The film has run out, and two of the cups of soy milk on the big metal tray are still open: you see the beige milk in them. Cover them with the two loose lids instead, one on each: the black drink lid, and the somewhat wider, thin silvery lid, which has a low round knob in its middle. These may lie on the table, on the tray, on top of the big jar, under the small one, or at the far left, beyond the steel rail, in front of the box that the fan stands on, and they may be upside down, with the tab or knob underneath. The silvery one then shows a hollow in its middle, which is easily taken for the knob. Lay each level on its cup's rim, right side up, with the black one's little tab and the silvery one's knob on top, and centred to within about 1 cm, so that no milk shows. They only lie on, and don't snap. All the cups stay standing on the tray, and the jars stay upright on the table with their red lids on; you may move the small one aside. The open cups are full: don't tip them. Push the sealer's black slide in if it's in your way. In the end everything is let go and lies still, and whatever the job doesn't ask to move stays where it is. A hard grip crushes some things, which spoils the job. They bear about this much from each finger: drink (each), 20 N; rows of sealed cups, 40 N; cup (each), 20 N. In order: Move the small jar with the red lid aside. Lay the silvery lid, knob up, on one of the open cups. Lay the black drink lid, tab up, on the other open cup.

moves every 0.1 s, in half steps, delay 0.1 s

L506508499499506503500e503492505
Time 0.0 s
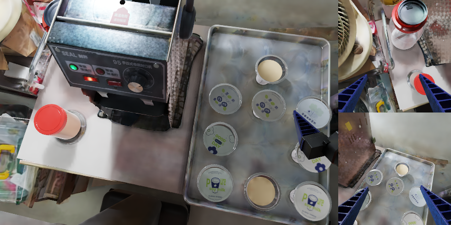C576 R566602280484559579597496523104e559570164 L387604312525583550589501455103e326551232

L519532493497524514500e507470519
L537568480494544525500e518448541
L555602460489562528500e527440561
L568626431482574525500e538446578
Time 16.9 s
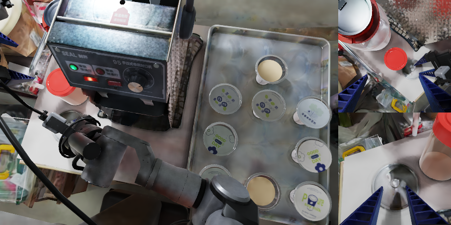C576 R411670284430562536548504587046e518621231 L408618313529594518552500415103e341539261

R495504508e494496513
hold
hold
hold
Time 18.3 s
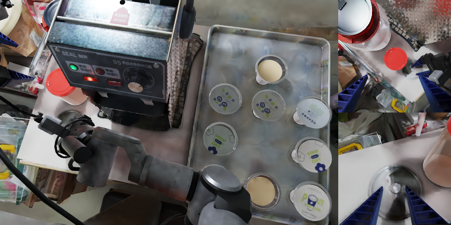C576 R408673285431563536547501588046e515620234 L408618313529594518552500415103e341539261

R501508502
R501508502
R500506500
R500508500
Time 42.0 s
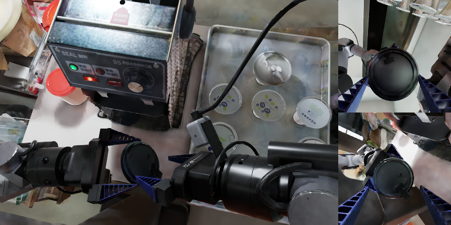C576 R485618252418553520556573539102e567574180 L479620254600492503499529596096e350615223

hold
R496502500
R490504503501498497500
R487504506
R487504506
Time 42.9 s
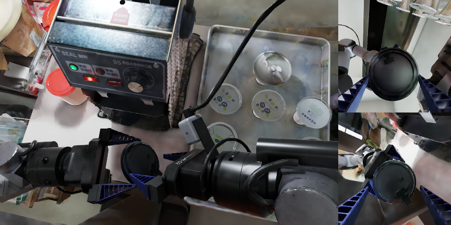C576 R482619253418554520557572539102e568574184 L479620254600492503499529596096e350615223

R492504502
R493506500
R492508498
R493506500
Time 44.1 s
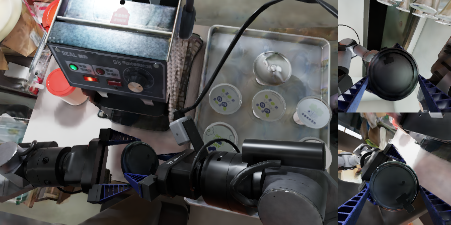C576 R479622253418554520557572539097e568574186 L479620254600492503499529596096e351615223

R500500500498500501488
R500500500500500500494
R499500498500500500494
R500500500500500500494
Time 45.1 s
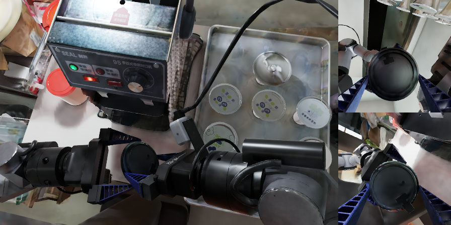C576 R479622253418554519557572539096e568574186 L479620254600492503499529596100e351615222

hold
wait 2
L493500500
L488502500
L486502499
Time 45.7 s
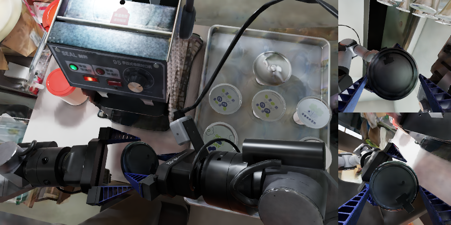C576 R479622253418554520557572539096e568574186 L478621254600492503499528596103e350615222

L486500499
L488500500
L479486504
L468472505
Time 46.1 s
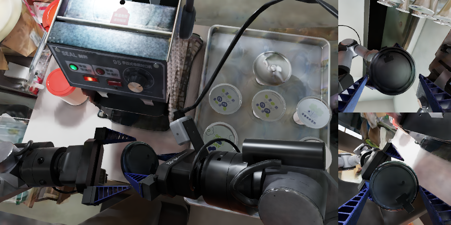C576 R479622253418554520557572539096e568574186 L475621254600492503499528596103e348613221

L479478504
L493490500
hold
hold
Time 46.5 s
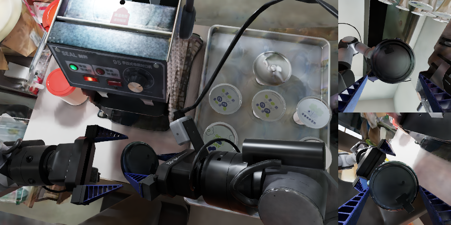C576 R479622253418554519557572539096e568575186 L472618255600492503499528596103e346610220

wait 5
R505502504504498500500e497508495
R524514513516496492500e490524483
R556530527531496479500e479542466
R592542536539498467500e467554450
R629554536540500457500e453562437
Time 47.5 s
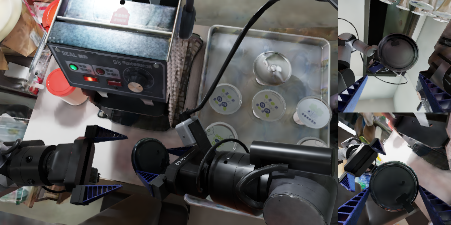C576 R487626257423559526562558552096e565581181 L472617255600492503499528596103e345610220

R666568523532508448500e439562430
R692574493520516444500e428556424
R703574452505520443500e418548423
R695568412492524449500e418536430
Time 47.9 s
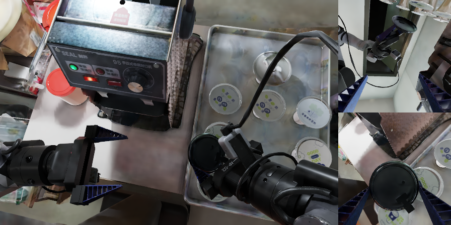C576 R522641258452577542580518557096e552592167 L472617255600492503499528596103e345610220

R664556389482524459500e424524443
R621540391480522470500e440516459
R570522427487514482500e462508476
R527508467494506494500e484502489
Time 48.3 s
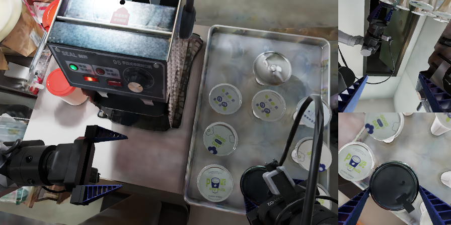C576 R552651238481591538589500545096e539597156 L472617255600492503499528596103e345610220

R506502491
hold
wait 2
R501504497501502502500
R501506497504502502500
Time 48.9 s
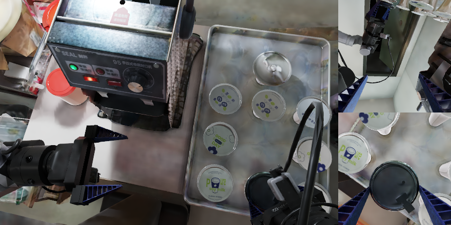C576 R554652236483591537590499543096e537598155 L472617255600492503499528596103e345610220

R501508497507502503500
R501508497e497486488
R501510497e504482491
R500512496
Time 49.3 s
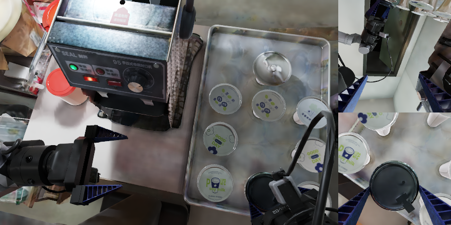C576 R554653235482590540591499542096e535597153 L472617255600492503499528596103e345610220

R499510498
R500510500
R500512500
R500512500
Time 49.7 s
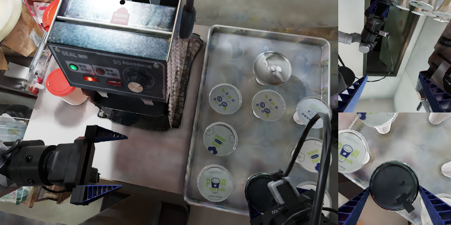C576 R554655235482590539591499542096e535596153 L472617255600492503499528596103e345610220

R498506501
R498506501
R498508501
R498510501e505492497
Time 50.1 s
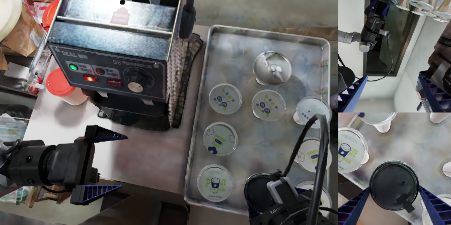C576 R554657235482590539591499542096e535597153 L472617255600492503499528596103e345610220

R500500500
R500500500
hold
hold
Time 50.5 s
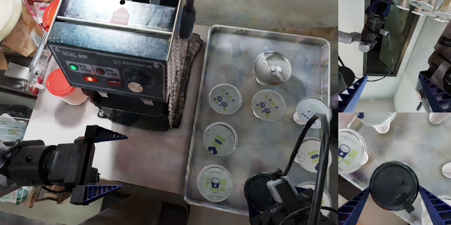C576 R554657236482590540591499542096e535595153 L472617255600492503499528596103e345610220

R499502498500500500514
R499502498500500500507
R500502500500500500505
hold
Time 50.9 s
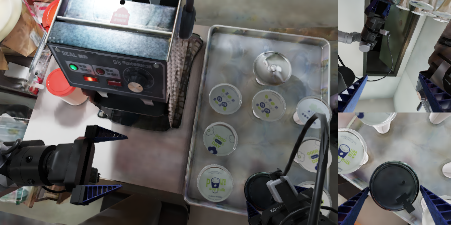C576 R554657235482590540591499542102e536595153 L472617255600492503499528596103e345610220

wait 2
R500486500
R500470500
R500442500
R501420502
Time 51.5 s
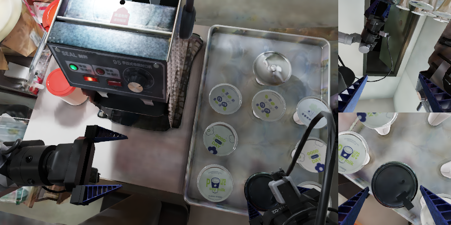C576 R554653235482590540591500542102e536594152 L472617255600492503499528596103e345610220

R504448502
R504484500
hold
hold
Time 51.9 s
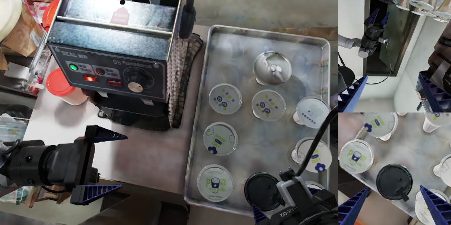C576 R554645236482590540591499542102e539591152 L472617255600492503499528596103e345610220

hold
hold
hold
hold
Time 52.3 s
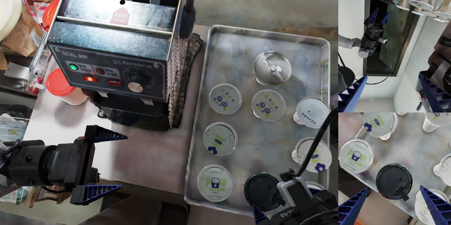C576 R555645235482590540591499542102e539591152 L472617255600492503499528596103e345610220

hold
hold
hold
hold
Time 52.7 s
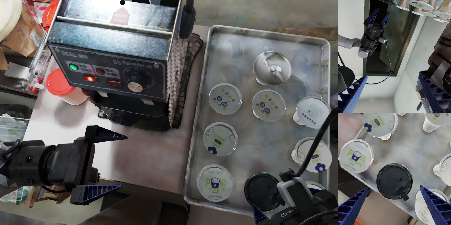C576 R554644235482590540591499542102e539591152 L472617255600492503499528596103e345610220

hold
hold
hold
hold
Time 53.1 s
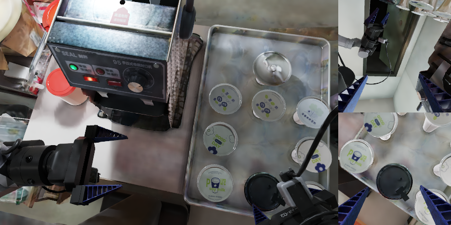C576 R554644235482590540591499542102e539591152 L472617255600492503499528596103e345610220

done
